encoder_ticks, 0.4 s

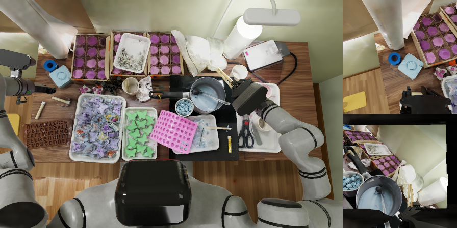R joints -6 81 -88 -124 -128 -63 148, 379 -291 208, 67 19 -72, 64 -64 42, 2. L joints -24 -97 61 72 151 92 -151, 379 442 93, 26 4 -97, -27 -96 -11, 34. Camera 147 -2 896, 16 -7 -98, 0 -100 7
1985,2972,1047,639,595,1334,3737,2,1776,944,2745,2865,3769,3092,331,34

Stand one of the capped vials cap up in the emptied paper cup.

2310,2985,841,594,420,1175,3635,0,1727,997,2826,2735,3853,3157,322,32
